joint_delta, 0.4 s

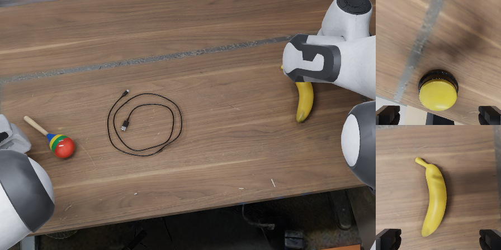R joints -6 22 -6 -122 2 144 38, 560 -368 138, -1 -1 -100, -10 -99 1, 78. L joints 13 22 11 -125 -5 127 49, 441 453 107, -31 -13 -94, 41 -91 -1, 78. Camera 27 65 1136, 41 -7 -91, -17 -99 0

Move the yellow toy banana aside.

R494519504513509505490500 L503513498509492501501501
